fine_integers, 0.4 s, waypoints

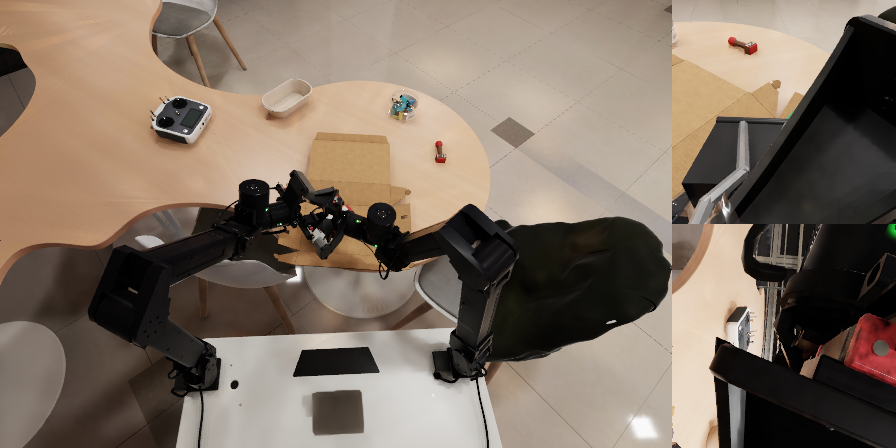R 338 46 166, 45 89 -1, 0 1 100, 86. L 350 21 168, 44 -84 -32, -89 -46 0, 56. Camera -145 12 875, 53 -3 -85, -5 -100 1
33845,4644,16647,4629,19664,19448,8646,35010,2131,16807,18451,-11142,13165,5568

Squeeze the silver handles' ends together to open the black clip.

33605,4736,16579,4647,19773,19491,7693,35004,2153,16793,18462,-11136,13159,4866
